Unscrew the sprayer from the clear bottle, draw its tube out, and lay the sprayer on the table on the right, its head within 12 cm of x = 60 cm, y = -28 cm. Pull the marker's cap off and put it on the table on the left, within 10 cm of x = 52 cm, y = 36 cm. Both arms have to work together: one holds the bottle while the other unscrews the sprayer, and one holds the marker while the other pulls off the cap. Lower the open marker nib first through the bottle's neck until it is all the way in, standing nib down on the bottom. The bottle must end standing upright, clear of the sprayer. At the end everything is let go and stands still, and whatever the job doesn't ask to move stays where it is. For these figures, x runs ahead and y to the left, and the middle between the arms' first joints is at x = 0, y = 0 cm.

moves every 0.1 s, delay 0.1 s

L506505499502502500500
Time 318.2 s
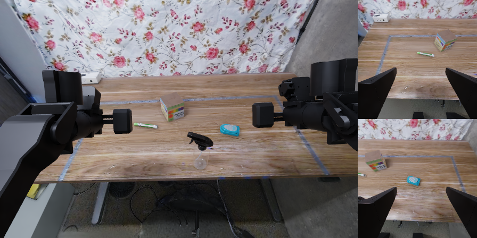C546 R569589341496563577600500505086 L447591336496566575600501504087

L513509498503504500500
L527520494507509499500
L538526492510512499500
L544533491512514499500
L546533490512515498500
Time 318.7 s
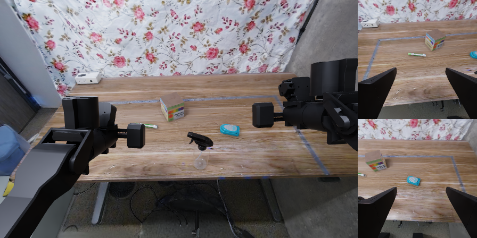C546 R569589341496563577600500505086 L461602333509556582599501488087

L547534490513515497500
L547534490512515496500
L547534489512515496500
L546533489512515495500
L547534489512515495500
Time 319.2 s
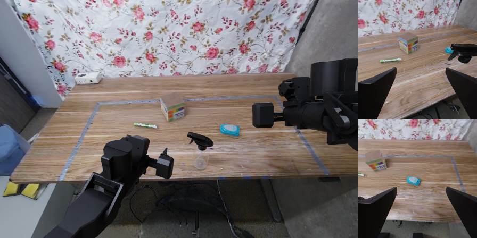C546 R569589341496563577600500505086 L485619328535536587593501463087

L547534489511515494500
L545533488510515494500
L544532488510515494500
L534525490508511495500
L524518493506508496500
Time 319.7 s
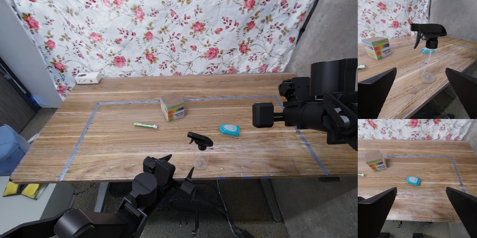C546 R569589341496563577600500505086 L507634322558516580581501441087

L511508497503503498500
L503502499
hold
hold
hold
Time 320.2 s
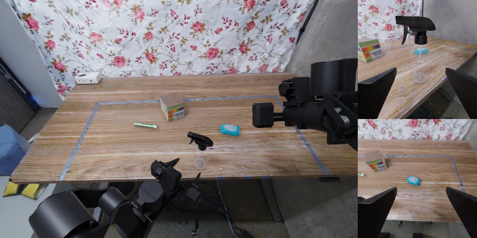C546 R569589341496563577600500506086 L509636322560514579579501439087

hold
L504504504
L507507509
L515512519
L521517527
L522519529499500500500
L521518527
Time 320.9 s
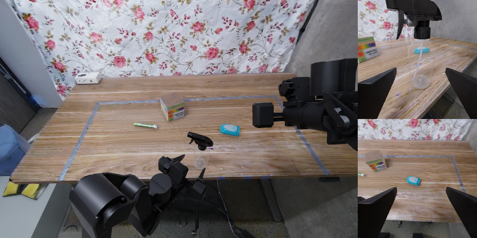C546 R569589341496563577600500506086 L517643331560514579579501439087

L515514519
L511509514
R493501495499495498500 L508506509
R487502491499490497500 L507504508
R479503485499482494500 L503503504500500501463
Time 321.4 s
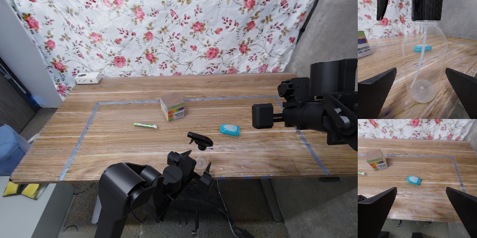C546 R566589339492564576599498512086 L522648338560515578579501439087

R474505481498478493500 L502501502500500500463
R470504479498475492500 L500498501500500500478
R470505478498475492500 L500495501500500500494
R470505478499475492500 L500483500504501504495
R471505478500475493500 L499472500508501507495
